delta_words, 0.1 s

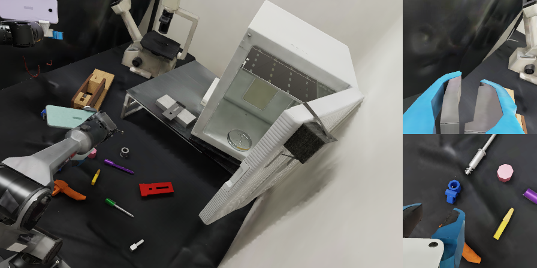R -155 776 542, -30 90 31, 90 16 40, 46. L -339 615 968, -4 41 91, 96 -23 15, 20. Camera 867, 26 66 71, 93 -37 0

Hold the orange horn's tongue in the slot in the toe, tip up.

R right 10 down 11 near 24 tipnear 1 ccw 11 tipright 8 open 1 L right 0 open 1
